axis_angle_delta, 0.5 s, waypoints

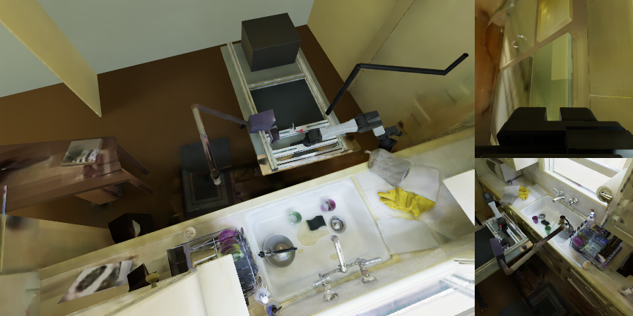R 214 553 -106, 63 48 -61, 69 3 72, 0. Camera 452 -618 1313, -36 12 -93, 31 95 0

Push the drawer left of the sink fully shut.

position: 2.6 -1.9 -1.1; rotation: -0.55 -0.63 -0.56 5.5
